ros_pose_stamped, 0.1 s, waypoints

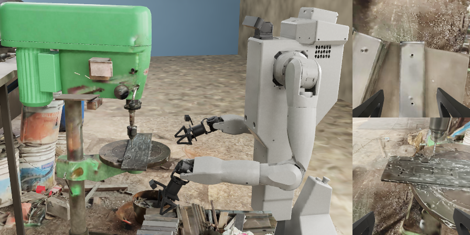R 441 -253 206, 93 -3 -37, -3 -100 1, 89. L 589 172 38, 51 3 -86, 2 -100 -2, 61. Camera 780 1739 926, -16 -95 -28, -99 16 0
right_pose: {position: {x: 0.4408, y: -0.2535, z: 0.2061}, orientation: {x: 0.826, y: -0.010, z: 0.563, w: 0.011}}
right_gripper: {position: 0.0893}
left_pose: {position: {x: 0.5888, y: 0.1718, z: 0.0379}, orientation: {x: -0.964, y: -0.008, z: -0.265, w: 0.012}}
left_gripper: {position: 0.0613}

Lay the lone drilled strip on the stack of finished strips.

right_gripper: {position: 0.0892}
left_pose: {position: {x: 0.5854, y: 0.1709, z: 0.0343}, orientation: {x: -0.964, y: -0.006, z: -0.266, w: 0.011}}
left_gripper: {position: 0.0612}
